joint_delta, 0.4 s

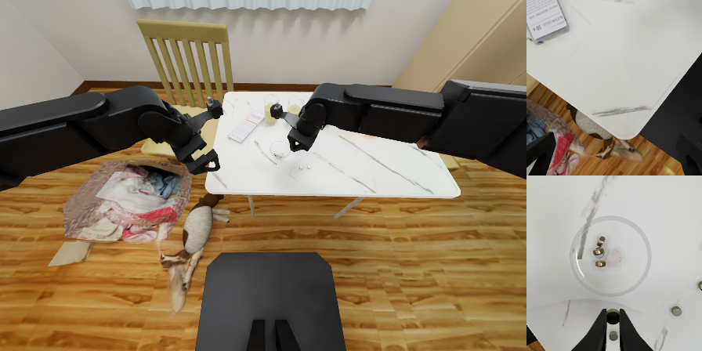R joints -66 31 87 -96 -70 -4 71, 547 -70 69, 10 19 -98, 88 -48 -1, 10. L joints 63 -55 -80 118 71 7 -67, 484 171 121, 19 -28 -94, -82 -57 0, 99. Torso joints 120. Base. Camera 218 24 468, 50 0 -87, 0 -100 0

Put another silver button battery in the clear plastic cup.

R494440504535495472489494 L500500500500500500500501 B500500500
